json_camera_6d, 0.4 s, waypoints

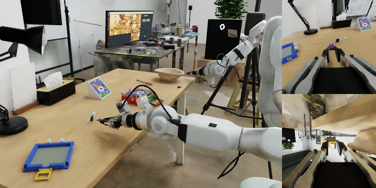R 352 -152 1748, -42 -1 91, -90 15 -41, 27. L -155 113 994, -81 8 58, 55 -28 79, 17. Camera 484, 0 -94 -33
{"right": {"position": [0.352, -0.152, 1.748], "rotation": [0.133, 0.989, 0.072, -0.900, 0.151, -0.409], "gripper": 0.027}, "left": {"position": [-0.155, 0.113, 0.994], "rotation": [-0.224, -0.957, -0.184, 0.545, -0.279, 0.790], "gripper": 0.017}}

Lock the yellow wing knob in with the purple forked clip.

{"right": {"position": [0.351, -0.165, 1.743], "rotation": [0.130, 0.989, 0.071, -0.901, 0.147, -0.409], "gripper": 0.017}, "left": {"position": [-0.155, 0.113, 0.994], "rotation": [-0.225, -0.957, -0.183, 0.545, -0.279, 0.791], "gripper": 0.007}}
